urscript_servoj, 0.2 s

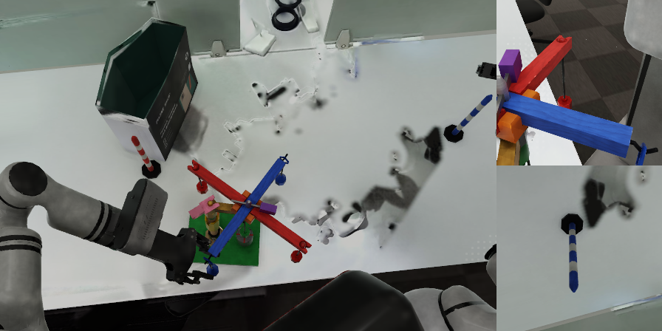R joints -23 59 -60 -117 59 82 -130, 248 -581 297, 42 -42 -80, 73 68 3, 30. L joints -75 -92 128 32 -120 -104 -247, 263 37 242, -55 -48 -69, -66 75 0, 34. Camera 124 49 1017, 30 -20 -93, -57 -82 0
servoj([-0.4057, 1.0252, -1.0538, -2.0431, 1.0246, 1.4324, -2.2768]) # right
rq_move(137) # right
servoj([-1.3024, -1.6089, 2.2286, 0.5529, -2.0976, -1.8096, -4.3154]) # left
rq_move(121) # left

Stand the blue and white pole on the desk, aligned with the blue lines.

servoj([-0.4524, 1.1269, -1.1043, -2.0001, 0.9133, 1.2928, -2.3651]) # right
rq_move(134) # right
rq_move(118) # left
